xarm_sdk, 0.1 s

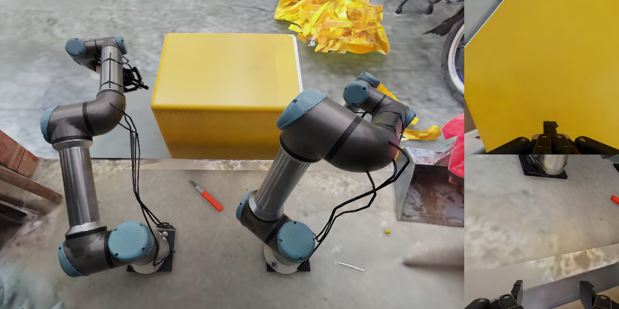R 401 -403 293, -39 43 -81, 27 90 35, 69. L 698 338 303, -32 -90 -30, 74 -44 52, 1. Camera -159 -43 1261, 47 -1 -88, 0 -100 1
right.set_servo_cartesian([401.1, -402.6, 293.0, 156.8, -27.8, 174.8])
right.set_gripper_position(672)
left.set_servo_cartesian([697.6, 338.1, 302.9, 120.4, 53.3, 5.7])
left.set_gripper_position(7)

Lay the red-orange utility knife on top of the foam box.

right.set_servo_cartesian([381.8, -389.8, 292.1, 157.6, -26.3, 177.0])
right.set_gripper_position(675)
left.set_servo_cartesian([697.6, 338.1, 302.9, 120.4, 53.3, 5.8])
left.set_gripper_position(2)
